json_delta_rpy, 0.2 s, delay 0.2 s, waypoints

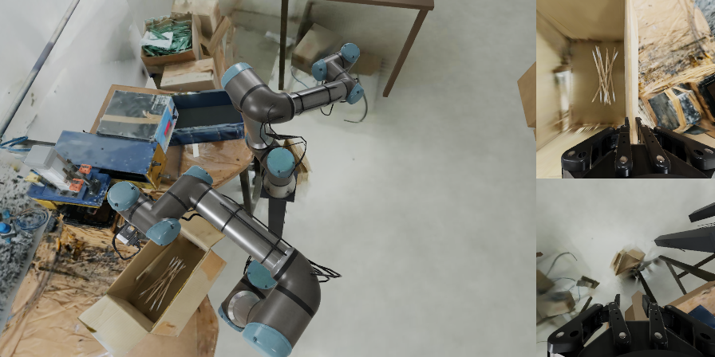R -144 -640 194, 23 -13 -96, 59 81 3, 45. L 358 188 362, -1 1 -100, 90 -43 -1, 14. Camera -52 473 1449, 7 -45 -89, -99 -15 0

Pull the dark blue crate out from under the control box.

{"right": {"position": {"x": -178.6, "y": 43.6, "z": -30.0}, "rotation": {"roll": 3.6, "pitch": 3.5, "yaw": -14.0}}, "left": {"position": {"x": -59.5, "y": -140.6, "z": 100.0}, "rotation": {"roll": -2.2, "pitch": -4.5, "yaw": -4.3}, "grip": 0.00}}
